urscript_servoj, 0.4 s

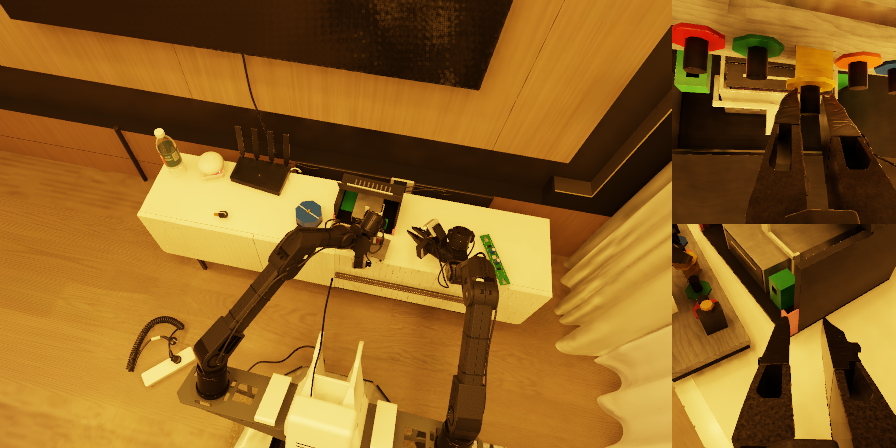R joints 9 119 -72 -46 41 -21, 526 -136 100, 56 76 -32, 80 -60 -1, 15. L joints -43 133 -119 16 46 153, 508 35 61, 65 12 -75, -17 99 0, 9. Camera -202 -51 1320, 49 12 -86, 24 -97 1
servoj([0.1504, 2.0683, -1.2567, -0.8050, 0.7091, -0.3690]) # right
rq_move(218) # right
servoj([-0.7467, 2.3254, -2.0779, 0.2757, 0.8034, 2.6779]) # left
rq_move(232) # left

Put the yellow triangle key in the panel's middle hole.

rq_move(214) # right
servoj([-0.7436, 2.3284, -2.0779, 0.2752, 0.8009, 2.6814]) # left
rq_move(255) # left
